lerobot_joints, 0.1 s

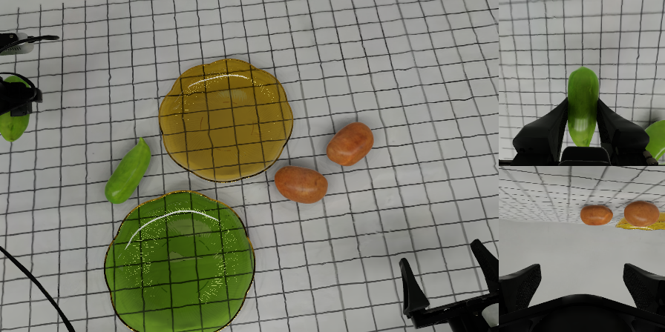R joints 6 -1 4 0 16 -2, 181 -279 140, 97 10 -23, -11 99 -5, 100. L joints 9 131 -122 -1 68 10, 527 364 94, 27 4 -96, -2 -100 -5, 39. Camera 151 -2 748, 31 -3 -95, -13 -99 -1
{"right_j1.pos": 5.8, "right_j2.pos": -1.1, "right_j3.pos": 4.3, "right_j4.pos": 0.1, "right_j5.pos": 16.1, "right_j6.pos": -2.4, "right_grip.pos": 100, "left_j1.pos": 9.3, "left_j2.pos": 131.1, "left_j3.pos": -121.5, "left_j4.pos": -1.1, "left_j5.pos": 68.2, "left_j6.pos": 9.7, "left_grip.pos": 39}

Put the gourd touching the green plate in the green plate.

{"right_j1.pos": 5.8, "right_j2.pos": -1.1, "right_j3.pos": 4.3, "right_j4.pos": 0.1, "right_j5.pos": 16.1, "right_j6.pos": -2.4, "right_grip.pos": 100, "left_j1.pos": 9.0, "left_j2.pos": 130.7, "left_j3.pos": -121.3, "left_j4.pos": -1.1, "left_j5.pos": 68.6, "left_j6.pos": 9.3, "left_grip.pos": 0}
